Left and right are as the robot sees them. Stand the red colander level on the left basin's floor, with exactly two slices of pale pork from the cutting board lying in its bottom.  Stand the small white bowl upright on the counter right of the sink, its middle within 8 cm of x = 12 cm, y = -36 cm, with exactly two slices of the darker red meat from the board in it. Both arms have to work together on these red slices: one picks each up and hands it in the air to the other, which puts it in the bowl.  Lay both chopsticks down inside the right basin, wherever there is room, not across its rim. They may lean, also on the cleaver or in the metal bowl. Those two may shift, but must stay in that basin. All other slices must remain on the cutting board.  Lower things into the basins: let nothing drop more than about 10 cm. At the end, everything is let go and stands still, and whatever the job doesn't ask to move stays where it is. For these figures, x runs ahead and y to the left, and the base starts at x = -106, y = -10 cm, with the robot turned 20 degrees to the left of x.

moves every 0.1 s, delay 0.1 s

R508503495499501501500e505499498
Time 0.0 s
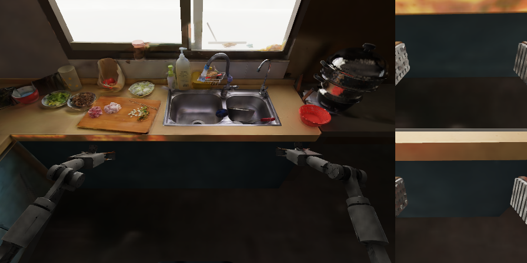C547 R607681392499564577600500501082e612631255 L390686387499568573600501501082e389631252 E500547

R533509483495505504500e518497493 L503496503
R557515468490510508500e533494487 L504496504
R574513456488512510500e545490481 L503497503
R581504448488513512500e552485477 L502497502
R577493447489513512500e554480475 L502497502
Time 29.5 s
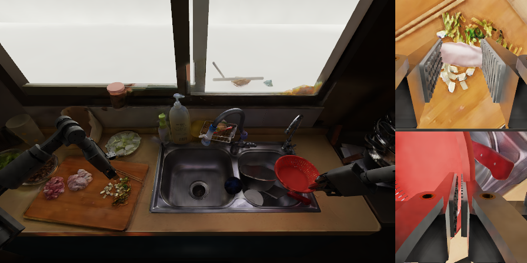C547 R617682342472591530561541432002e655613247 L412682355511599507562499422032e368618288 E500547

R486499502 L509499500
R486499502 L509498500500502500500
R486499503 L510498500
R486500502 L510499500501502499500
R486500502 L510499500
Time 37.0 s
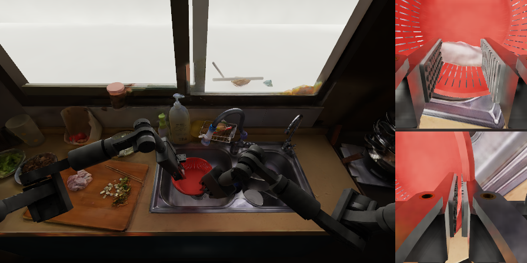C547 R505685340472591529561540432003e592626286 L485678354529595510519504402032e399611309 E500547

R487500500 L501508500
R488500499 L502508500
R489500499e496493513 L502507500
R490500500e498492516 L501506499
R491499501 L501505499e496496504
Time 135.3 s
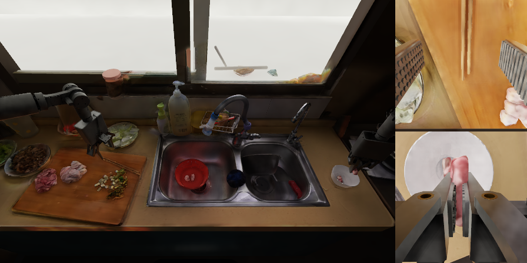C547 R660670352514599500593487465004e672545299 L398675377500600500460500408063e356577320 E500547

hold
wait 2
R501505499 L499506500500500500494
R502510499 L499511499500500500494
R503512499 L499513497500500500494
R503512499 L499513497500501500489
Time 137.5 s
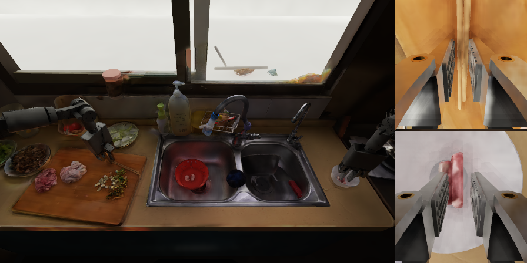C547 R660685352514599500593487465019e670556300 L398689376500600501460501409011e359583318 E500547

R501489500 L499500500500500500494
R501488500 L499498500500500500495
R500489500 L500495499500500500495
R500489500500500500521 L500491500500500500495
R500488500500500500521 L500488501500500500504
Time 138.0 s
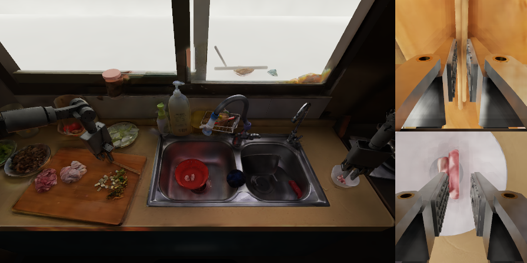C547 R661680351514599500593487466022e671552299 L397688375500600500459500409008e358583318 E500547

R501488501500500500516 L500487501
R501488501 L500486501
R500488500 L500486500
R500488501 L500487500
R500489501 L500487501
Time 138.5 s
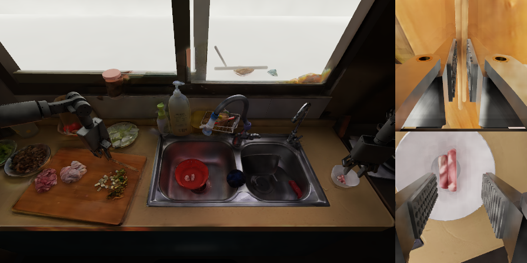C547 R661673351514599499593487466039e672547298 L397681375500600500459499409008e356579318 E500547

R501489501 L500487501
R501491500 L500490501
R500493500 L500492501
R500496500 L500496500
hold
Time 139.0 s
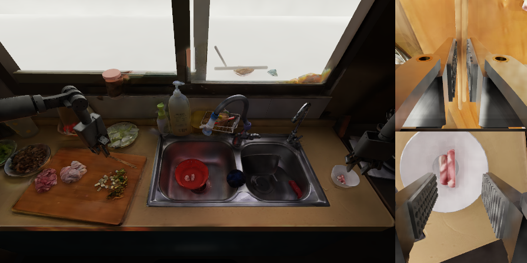C547 R661669351514599499593487466039e673544298 L397676375500600500459500409008e354577319 E500547

hold
hold
L503501499e502501501
L510502497499499500500e506503503
L521504493499498500500e511505505
L532506489499497500500e516507506
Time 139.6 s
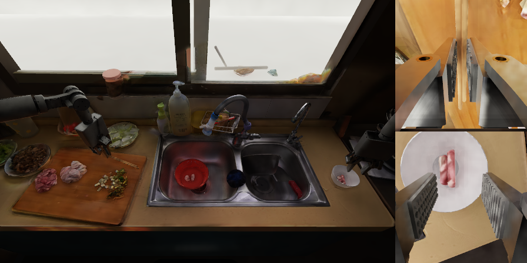C547 R661668351514599499593487466039e673543298 L400676374500600499461499408008e356578320 E500547

L540508484498496501500e521510507
L547508480498495501500e525511508
L552508476498495500500e528512508
L556507473499494500500e531512507
L558505470499494501500e534512507
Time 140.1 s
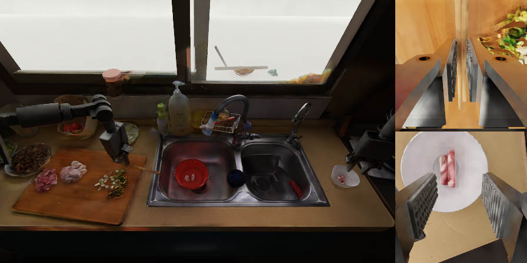C547 R661668351514599499593487466039e673543298 L424680364499600496472496404008e369583323 E500547

L559504467499494501500e537512506
L559503465500494500500e537512504
L557501462501494500500e537511502
L555499461501494500500e538510501
L551498462501494500500e538508500
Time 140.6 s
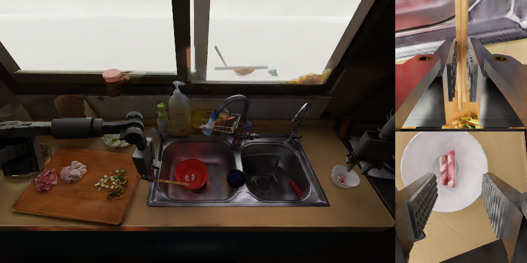C547 R661668351514599499593487466039e673543298 L455681345498600496486496401008e387589325 E500547

L546497463501494500500e536507499
L541495465502495499500e532506497
L536495468502496499500e529505496
L531496470501497499500e526504496
L524496476501497499500e520503497
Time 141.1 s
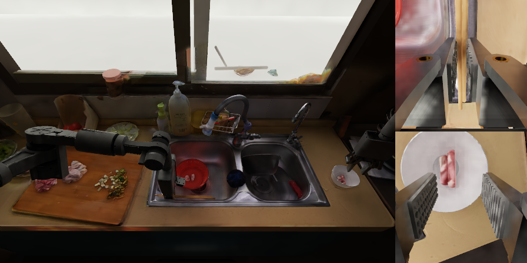C547 R661668351514599499593487466039e673543298 L477679327499600499497499400008e404592324 E500547

L517497483e515502497
L509498491500499500500e508501498
L503499496e503501499
L501500499
hold
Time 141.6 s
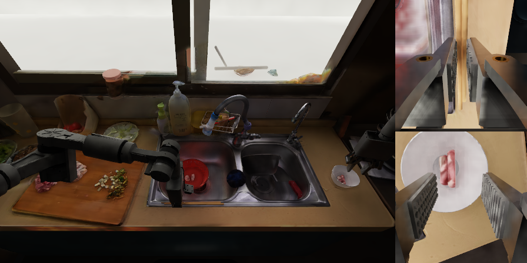C547 R661668351514599499593487466039e673543298 L483678321500600499500499400008e410593323 E500547

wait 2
R495501500500501501500e500501501
R482501499500505503500e498501503
R466501497500508505500e496501505
R453500495500511507500e495501507
R444499493499513509500e494501509
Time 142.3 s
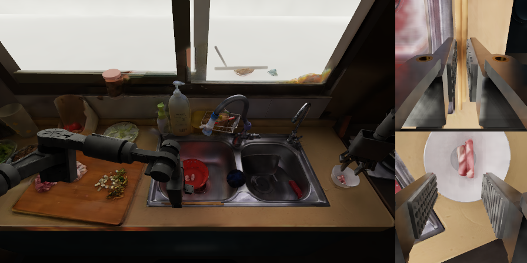C547 R651668350508600498589492456039e672543299 L483678320500600499500499400008e411593323 E500547

R439497490498514509500e493501510
R438494487497515508500e492501511
R440492484496514508500e492501511
R447491483495513507500e492500510
R456492484495511506500e493500509
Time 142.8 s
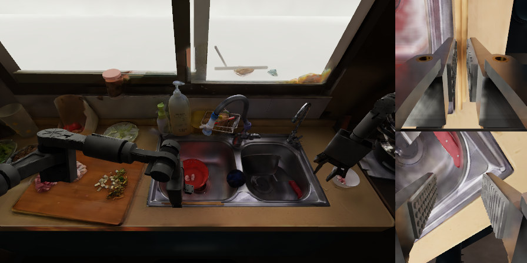C547 R619666343491599493573501432039e668544304 L483678320500600499500499400008e411593323 E500547

R467493487496508504500e495500507
R482496493498504502500e497500504
R493499498e499500502
hold
hold
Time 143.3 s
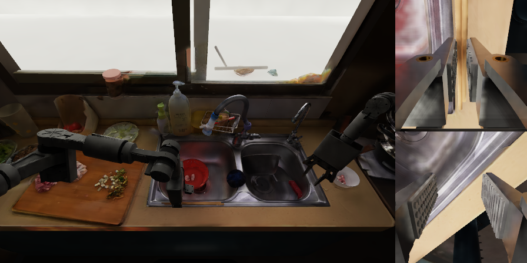C547 R607663338485598489566502425039e666544307 L483678320500600499500499400008e411593323 E500547

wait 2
R497501499e499502501
R490505497499502500500e497508503
R479509494498503501500e495516505
R467512491499503502500e492523507
R458515487498505503500e490530507
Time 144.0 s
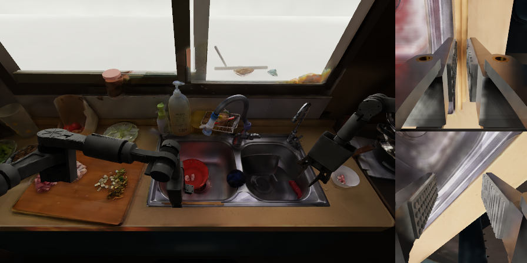C547 R600665337484598489563502422039e664549309 L483678320500600499500499400008e411593323 E500547

R450516485498506504500e487536507
R443516484498507505500e484541506
R439514481498509506500e482544504
R435510481498511507500e480546501
R433506481497512508500e478547498
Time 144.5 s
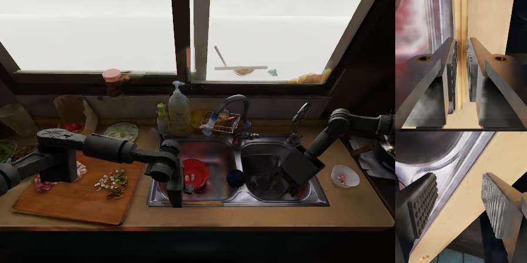C547 R572673329474596489549503413039e656568311 L483678320500600499500499400008e411593323 E500547

R433503483497514508500e476547495
R435498484497515509500e475545492
R438494487497515510500e476542489
R444491490497515509500e476539488
R450489493496515508500e477534488
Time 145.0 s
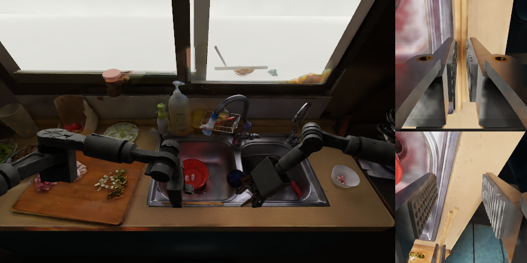C547 R538672322457590494522504403039e644591308 L483678320500600499500499400008e411593323 E500547

R457489495496514508500e480528488
R467490497497511507500e485522488
R477491498498508505500e489516491
R487495499499505503500e493509495
R495499499e498504498
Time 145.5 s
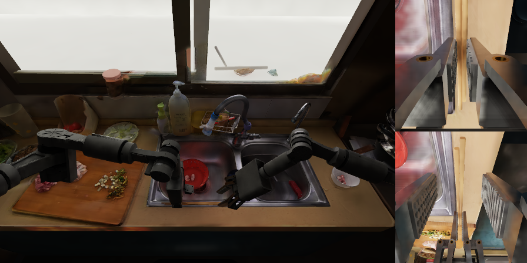C547 R520667320446584500500500400039e635604303 L483678320500600499500499400008e411593323 E500547

hold
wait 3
R498505500500500500495
R495509500500500500495
R493510500
R493511499e489515490
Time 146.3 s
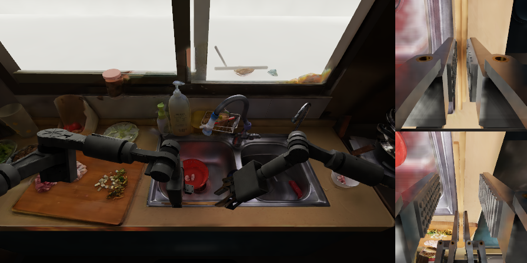C547 R518669321446584501499500400033e633606301 L483678320500600499500499400008e411593323 E500547

R493511499e488516487
R492511499
R492510500
R493510499
R493511499e490511491 Le499495504
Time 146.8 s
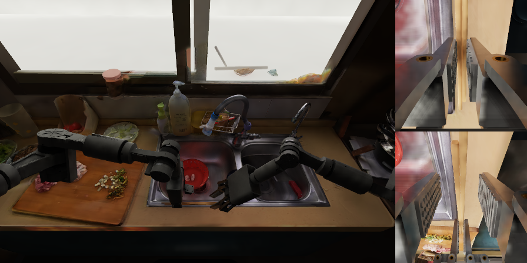C547 R514675321445584501499500400033e628612298 L483678320500600499500499400008e411593323 E500547

R493511499e489512490 Le499494504
R493510499
R494510499
R496506500500500500494
R499501499500500500494
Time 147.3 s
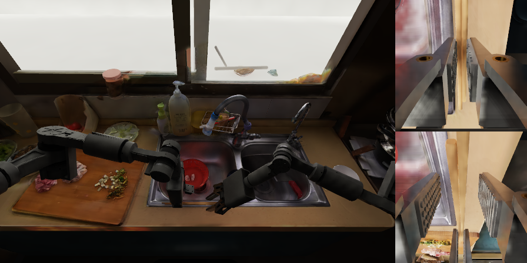C547 R511680320445584501499500400033e624616294 L483678320500600500500500400008e411592324 E500547

R500499500500500500489
R500500500499500500489e496504495
R500500500500500500489e496505494
R499500500500500500491
R500501500500500500493
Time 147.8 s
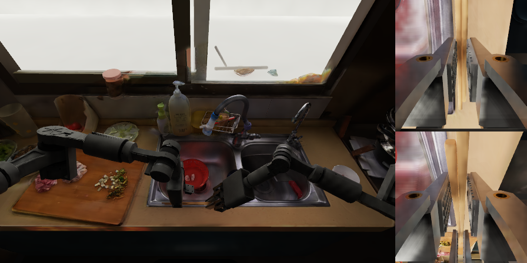C547 R511681320446584501499500400012e623617293 L483678320500600500500500400008e411592324 E500547

R500500500500500500494 Le499495503
R500500499500500500495 L500500500500500500526e499494504
R500500500500500500495 L499500501501500500526
R500500500500500500495 L500500501500500500521
R500500500500500500504 L500500500500500500506
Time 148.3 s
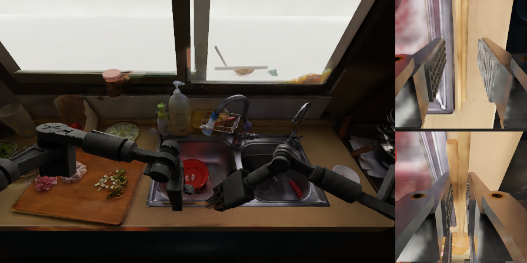C547 R511681320446584501499500400010e623617293 L483678320500600500500500400030e411590325 E500547

L500496500
Re497504496 L500493500
R501499500e499503496 L500491500
R502497500 L500489500
R503498500 L500492500
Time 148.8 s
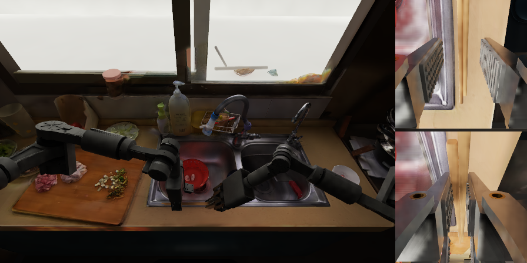C547 R510680320445584500500500400010e623617292 L483675320499600500500500400032e411589326 E500547

R505496500 L499491500500500500518
R508493500 L498489499500500500518
R509492500 L498488499500500499513
R509492500 L496488499
R509492500 L495488499e496490506
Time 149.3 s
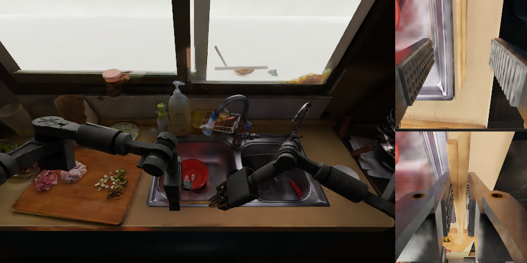C547 R514677320445584500500500400010e626616292 L482669320500600500500500400048e410586328 E500547

R509492501 L495488499e497490506
R507494501 L496490500
R505496500 L497493499
R503498500 L499497500
hold
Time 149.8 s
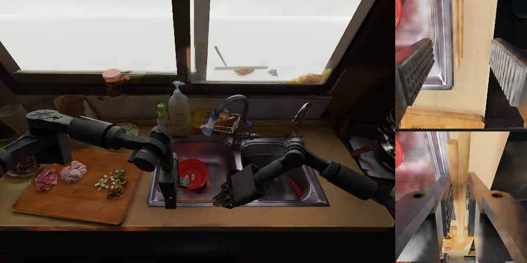C547 R517673320445584500500500400010e630614293 L480664319500600500500500400048e408583330 E500547

Re497503497
Re497503497
hold
R501501499500499500500e501499501
R507505497499497499500e504497503
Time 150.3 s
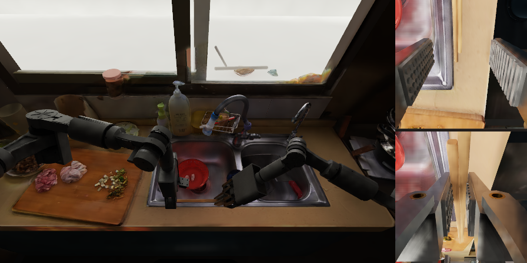C547 R518673320446584500500500400010e630614293 L480664319500600500500500400048e408583330 E500547

R515511494497494498500e508493505
R523515493496492497500e513489507
R530517493496492496500e517486508
R537518495495491496500e520482509
R543517497494491497500e522479510
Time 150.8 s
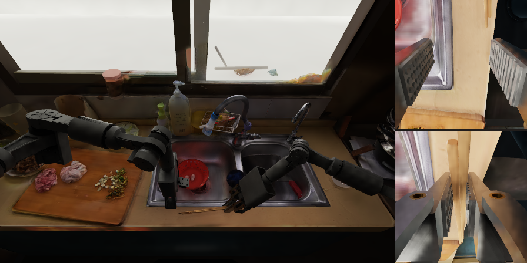C547 R529680316450586487513493401010e636609295 L480664319500600500500500400048e408583330 E500547

R547515502494492498500e525475510
R550512507494493499500e525473510
R554508513496496500500e526471508
R555503520497498501500e526468507
R558501526498500501500e524467507
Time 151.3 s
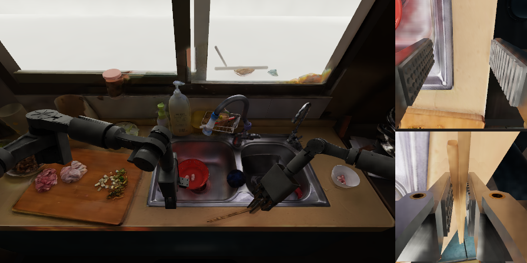C547 R555686318453584472526483405010e649595300 L480664319500600500500500400048e408583330 E500547

R556497532501502502500e523467505
R556493536503503502500e521467503
R556490539504504501500e519468502
R553488540506504501500e516470501
R549487538507504501500e514473500
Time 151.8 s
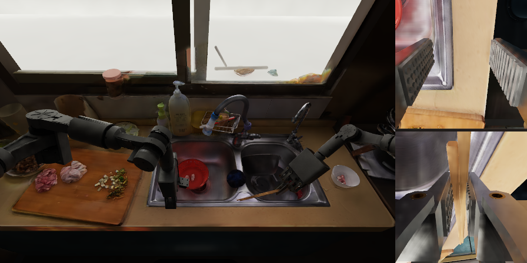C547 R584682337448582477524488404010e660579302 L480664319500600500500500400048e408583330 E500547

R545486535507505500500e512476499
R537487529506504500500e510480499
R528490521505503500500e506486499
R517495512503502499500e504492499
R507498504e501498500
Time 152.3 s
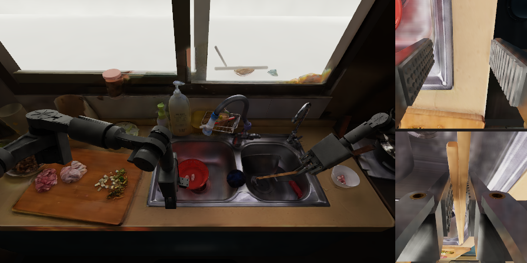C547 R604676352446584491517499401010e665568302 L480664319500600500500500400048e408583330 E500547

hold
hold
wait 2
R501506501501500496500
R503513501501500493500
R503514500501499492500
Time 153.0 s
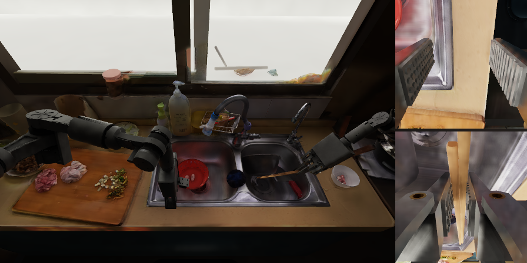C547 R605678353450586492516500401010e666567302 L480664319500600500500500400048e408583330 E500547

R502513501502500492500
R501512501502500492500
R502513500501499491500
R500513500501499492500
R499513501501500494500
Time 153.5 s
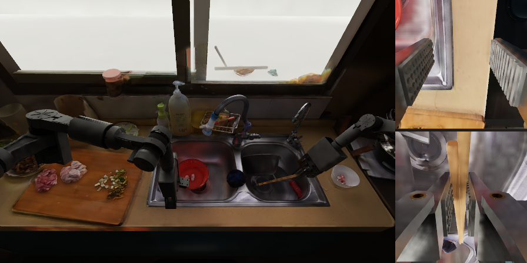C547 R607685353465594494516499401010e663566306 L480664319500600500500500400048e408583330 E500547

R499513500501500494500
R498513500501500494500
R497513500501499495500
R496513500501499495500
R497513499501500495500
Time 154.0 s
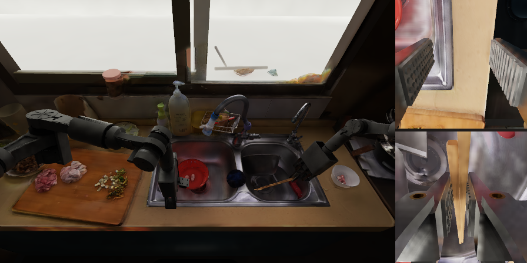C547 R607692353476597495516499401010e659568309 L480664319500600500500500400048e408583330 E500547

R496513499501500495500
R496513499501500495500
R496513500501499495500
R497514500501499495500
R496513500501500496500
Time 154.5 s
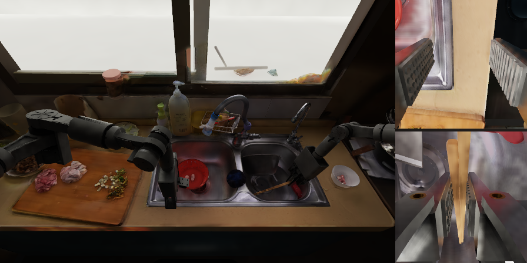C547 R605700353486599497516500401010e654571313 L480664319500600500500500400048e408583330 E500547

R496513499501500496500
R497514500500500497500
R496513500500500498500
R496513499501499497500
R497514499501499497500
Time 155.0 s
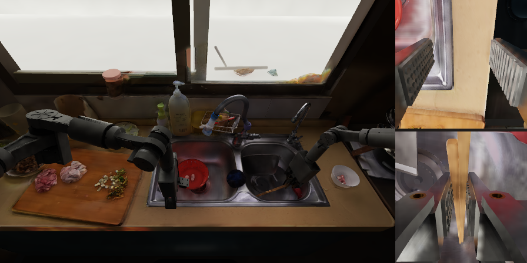C547 R604707353493600499516500401010e648575315 L480664319500600500500500400048e408583330 E500547

R497514500500500497500
R497513499500500497500
R496513499501500497500
R498507500500500498514
R499501500500500500510
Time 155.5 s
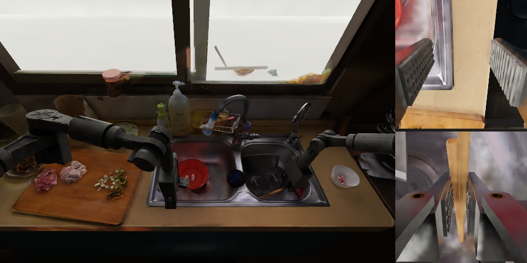C547 R603714352499600499517500401011e643580317 L480664319500600500500500400048e408583330 E500547

R500500500500500501508
hold
R500497500
R500494500
R500490500
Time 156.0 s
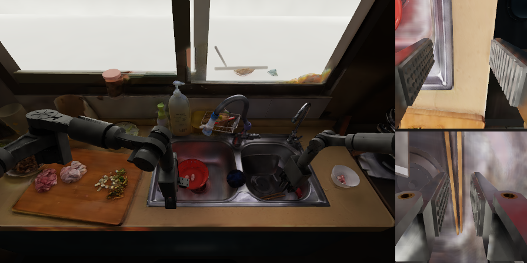C547 R602713353498600499517500401019e643579317 L480664319500600500500500400048e408583330 E500547

R500487501
R500487501
R500487501
R500486501
R500487501
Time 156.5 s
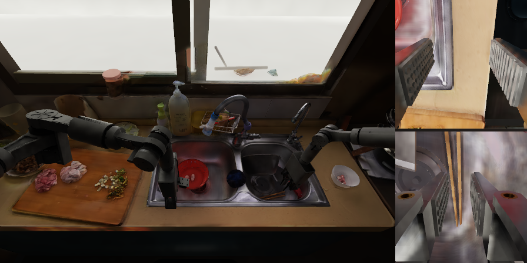C547 R602706353498600499517500401019e645575318 L480664319500600500500500400048e408583330 E500547

R501487500
R501486500
R500487501
R500487500500500500526
R500487499500500499526
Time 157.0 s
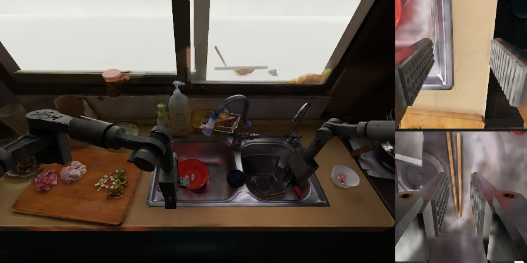C547 R602699352498600499517500401022e648569318 L480664319500600500500500400048e408583330 E500547

R500487499501500499518
R500486499
R501487498
R500487498
R500487498
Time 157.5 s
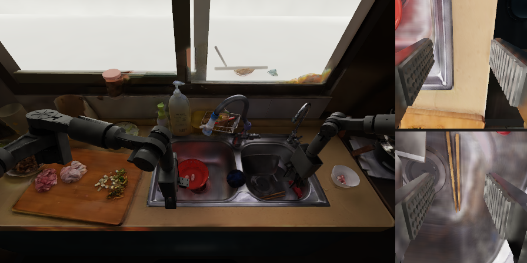C547 R602692351499600500517500401043e650564318 L480664319500600500500500400048e408583330 E500547

R501487499
R501487498
R500487498
R500493499
hold
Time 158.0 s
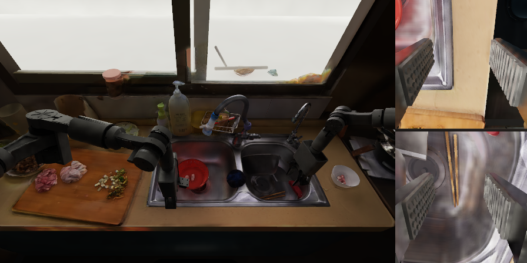C547 R602685350499600500517500401043e652559318 L480664319500600500500500400048e408583330 E500547

hold
hold
hold
hold
hold
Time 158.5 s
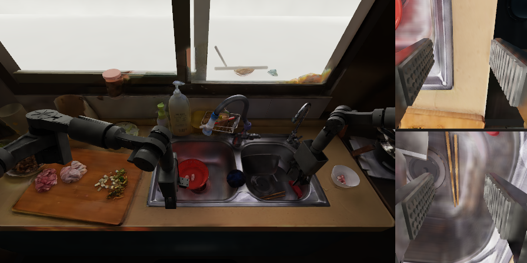C547 R602685350499600500517500401043e653559318 L480664319500600500500500400048e408583330 E500547

hold
hold
hold
hold
hold
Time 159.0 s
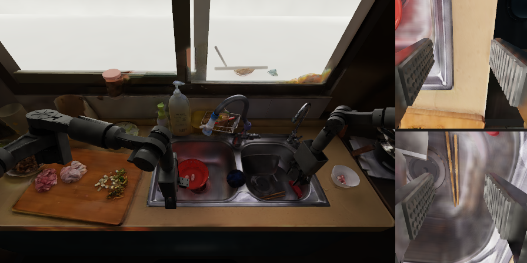C547 R602685350499600500517500401043e653559318 L480664319500600500500500400048e408583330 E500547

hold
hold
hold
hold
hold
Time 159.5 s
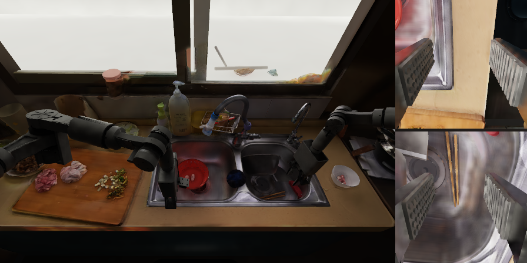C547 R602685350499600500517500401043e653559318 L480664319500600500500500400048e408583330 E500547

done
